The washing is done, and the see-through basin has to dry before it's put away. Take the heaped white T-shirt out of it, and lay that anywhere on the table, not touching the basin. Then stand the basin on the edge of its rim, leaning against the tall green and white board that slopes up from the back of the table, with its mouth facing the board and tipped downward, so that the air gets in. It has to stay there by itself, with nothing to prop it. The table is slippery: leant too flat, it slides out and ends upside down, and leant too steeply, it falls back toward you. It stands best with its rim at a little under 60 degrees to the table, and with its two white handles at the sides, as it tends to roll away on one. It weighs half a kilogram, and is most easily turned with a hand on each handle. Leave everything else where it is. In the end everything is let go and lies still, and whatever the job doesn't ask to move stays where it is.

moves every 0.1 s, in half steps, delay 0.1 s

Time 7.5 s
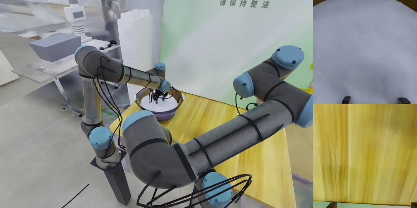C539 R614611393520588544408501540088 L506692487500600500413500450047

L500502500500500500460
L500500500500500500460
L498502499500500500461
L498502499499500502475
L498502499499500502486
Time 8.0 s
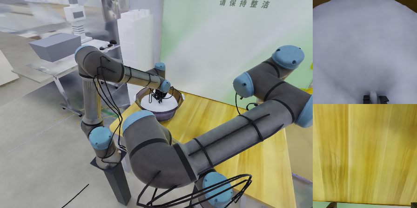C539 R614611393520588544408501540088 L506692487501600500413501450012

L498502499499500502488
L498500499500500500488
L500500500500500500489
hold
hold
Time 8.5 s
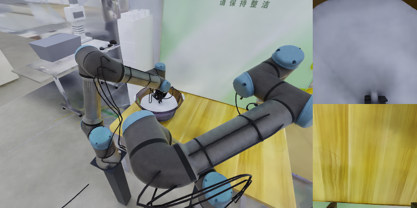C539 R614611393520588544408501540088 L506692487500600500413500450011

hold
hold
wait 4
L498472499
L498444499
L498406499
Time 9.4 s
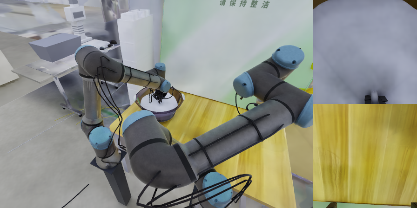C539 R614611393520588544408501540088 L506691487500600499413500450010

L502374501
L502350501
L502338501
L500330500
L500326500
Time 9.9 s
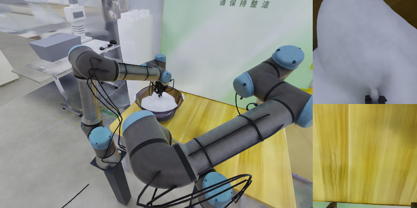C539 R614611393520588544408501540088 L506672487500600499413499450009

L497324500
L496322499
L483324499
L473324499
L453332499
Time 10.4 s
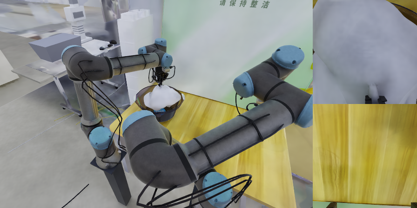C539 R614611393520588544408501540088 L505646487500600499413499450009

L436338498
L414350497
L397360496
L384368497
L377374496
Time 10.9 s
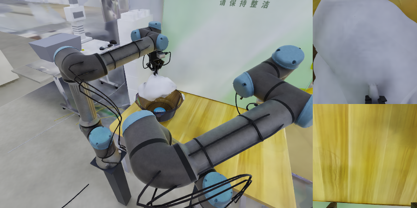C539 R614611393520588544408501540088 L494624487500600499413499450009

L404404497
L434434497
L461460498
L480478497
L490486497
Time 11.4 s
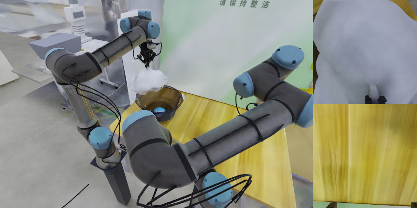C539 R614611393520588544408501540088 L483613487500600499413500450009

L496492499
L498496499
hold
hold
L504504501
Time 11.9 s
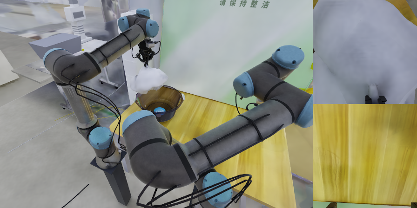C539 R614611393520588544408501540088 L482612487500600500413500450009

L504504501
L504504501
L503504500
L500504500
hold
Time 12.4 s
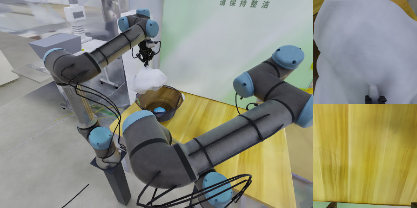C539 R614611393520588544408501540088 L482612487500600500413500450009

hold
hold
hold
hold
hold
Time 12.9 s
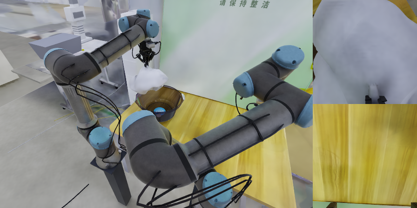C539 R614611393520588544408501540088 L482612487500600500413500450009

hold
hold
hold
hold
hold
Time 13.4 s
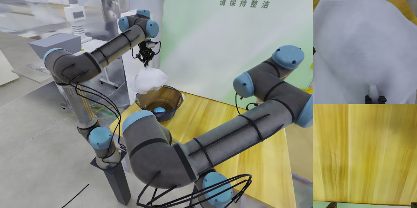C539 R614611393520588544408501540088 L482612487500600500413500450009

hold
hold
hold
hold
hold
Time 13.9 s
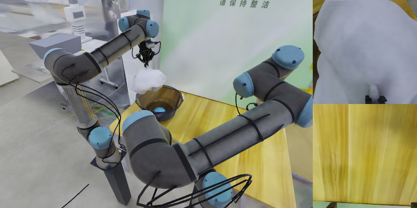C539 R614611393520588544408501540088 L482612487500600500413500450009

hold
hold
hold
hold
hold
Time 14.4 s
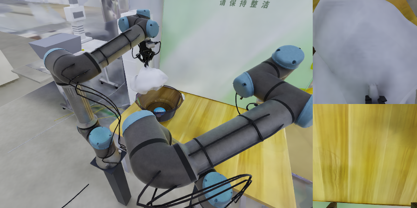C539 R614611393520588544408501540088 L482612487500600500413500450009

hold
hold
hold
hold
hold
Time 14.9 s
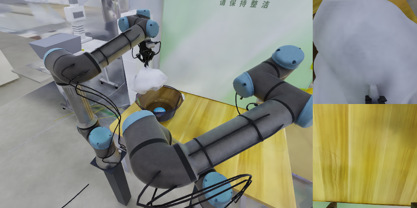C539 R614611393520588544408501540088 L482612487500600500413500450009

hold
hold
hold
hold
hold
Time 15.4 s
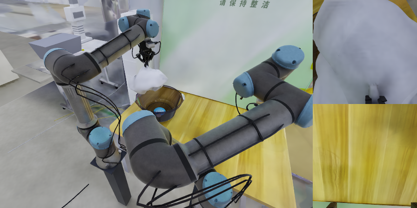C539 R614611393520588544408501540088 L482612487500600500413500450009

hold
R499502504
R498506516499502504500
R496516532500502510500
R490526555499504517500
R482538579500506523500
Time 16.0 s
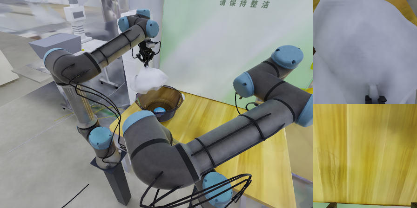C539 R614612395518588544409499541088 L482612487500600500413500450009

R471552604498508529500
R455568627496512532500
R437584648490514535500
R414600664488514536500
R387614676484516538500
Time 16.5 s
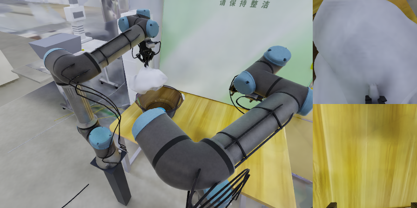C539 R608622412506591541412485546088 L482612487500600500413500450009

R359628679482516537500
R382602637484514528500
R362612633483514525500
R341622628480514523500
R314636627477516523500
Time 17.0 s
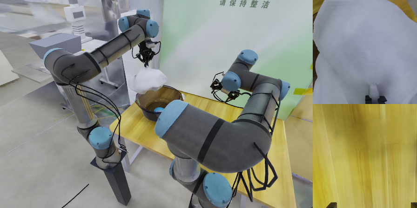C539 R589639436493594533419475554088 L482612487500600500413500450009

R346610598481512515500
R332618590479514514500
R325620577479514511500
R311628569479514511500
R308628556478514509500
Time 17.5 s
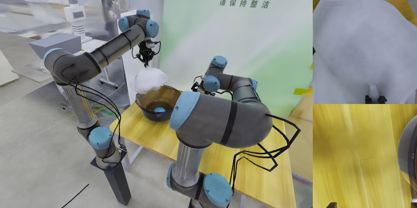C539 R564657450487597523426475562088 L482612487500600500413500450009

R320618543482512507500
R348600530485510503500
R385574518489508501500
R426548511492504501500
R457528507
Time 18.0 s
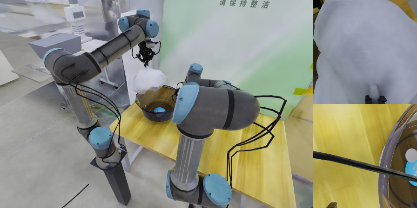C539 R541673456485598515430479568088 L482612487500600500413500450009

R478514503
R490508503
R496504502
hold
hold
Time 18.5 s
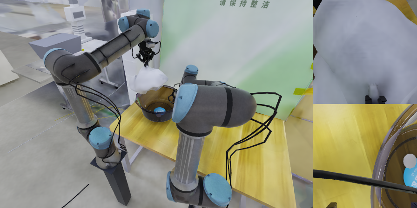C539 R538675456485598514430480569088 L482612487500600500413500450009

hold
hold
hold
hold
hold
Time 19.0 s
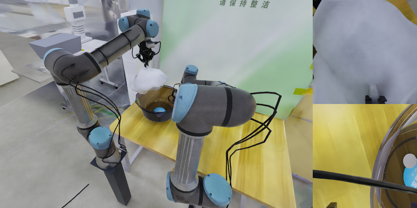C539 R538675456485598514430480569088 L482612487500600500413500450009

hold
hold
hold
hold
hold
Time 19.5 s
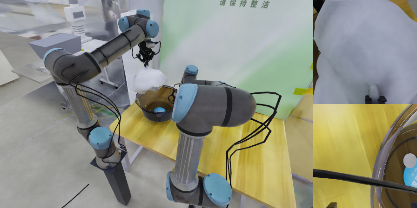C539 R538675456485598514430480569088 L482612487500600500413500450009

hold
hold
hold
hold
hold
